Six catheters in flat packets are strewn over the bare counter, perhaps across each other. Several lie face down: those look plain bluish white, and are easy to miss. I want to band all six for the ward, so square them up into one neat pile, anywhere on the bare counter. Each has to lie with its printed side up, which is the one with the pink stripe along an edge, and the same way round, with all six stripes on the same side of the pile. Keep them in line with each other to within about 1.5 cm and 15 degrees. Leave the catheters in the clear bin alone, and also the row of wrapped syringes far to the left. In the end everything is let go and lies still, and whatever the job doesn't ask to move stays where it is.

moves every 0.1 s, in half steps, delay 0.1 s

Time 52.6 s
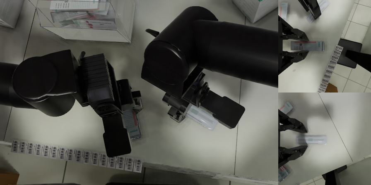C572 R496713296500600501444501417049e551611271 L460706293500600500402500480036e374630291

R502508500498500500493 L500504500500500500515e502490502
R500506500500500500494e496488500 L500504500500500500515e502490502
R502506500500500500492e496486500 L498492504502500500512
R502506502500500500493 L498486502502500500505
R502506502500500500489 L498464502500496496500
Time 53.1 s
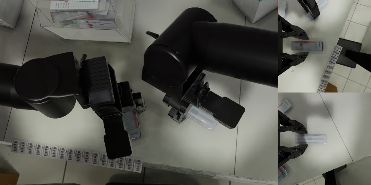C572 R496714296499600500445499417042e550611271 L460707292500600500402500480049e373630291

R502508500500502498490 L498444504499494494500
R504504498500502498493 L499442512500480478500
R504504500500500500495 L497450512496470462500
R504500500 L487460513487458451500
R504498500e496484498 L487464513480450442500
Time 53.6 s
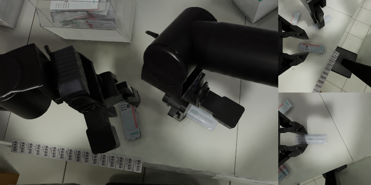C572 R495714296499600500444499417036e550610271 L461694293521598499408519465049e362630286

R504472500500500498506e495466494 L483466514474448438500
R504448500 L479470512468450439500
R501436506 L479470514462454441500e411552392
R499434506502500502500 L479472514458458442500e429544396
R493450507503498510500 L481474514452462440500
